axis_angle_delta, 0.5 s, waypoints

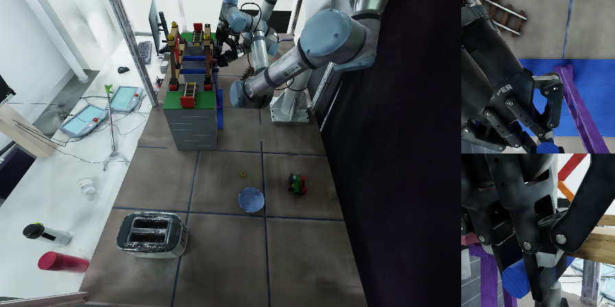R 549 -71 296, 83 53 -18, 54 -84 -1, 20. L 519 -67 350, 28 1 -96, -7 100 -2, 20. Camera 384 1118 1019, 2 -57 -82, -100 -5 1

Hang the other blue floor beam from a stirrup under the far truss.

right position: 0.0 0.0 0.1; gripper: 0.0
left position: 0.0 0.0 0.0; gripper: 3.4
